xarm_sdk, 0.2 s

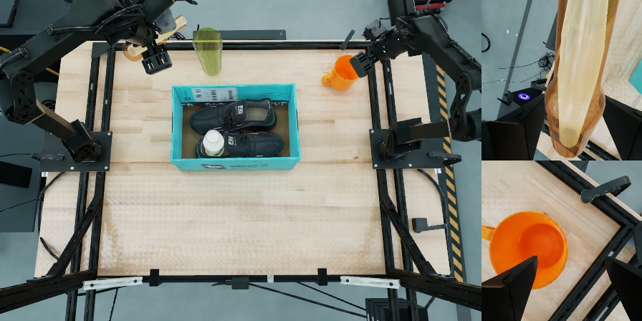R 261 -377 111, 25 21 -94, 59 -81 -2, 66. L 234 214 268, 45 -5 -89, -85 -35 -40, 52. Camera -244 -4 981, 22 0 -98, -1 -100 0
right.set_servo_cartesian([261.5, -376.9, 111.5, -178.8, -19.1, 35.9])
right.set_gripper_position(702)
left.set_servo_cartesian([233.6, 213.5, 268.3, -155.8, -11.4, -72.4])
left.set_gripper_position(555)

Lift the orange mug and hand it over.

right.set_servo_cartesian([261.8, -377.0, 111.6, -178.9, -19.2, 35.9])
right.set_gripper_position(706)
left.set_servo_cartesian([238.0, 170.2, 268.2, -152.2, -17.9, -69.9])
left.set_gripper_position(123)
